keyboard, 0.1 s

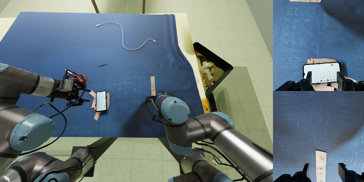R 114 553 117, 0 94 34, -100 0 1, 61. L -294 462 109, 34 94 2, 5 0 -100, 54. Camera 640, -3 96 28, 100 3 0

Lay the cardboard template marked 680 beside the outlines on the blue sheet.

esc
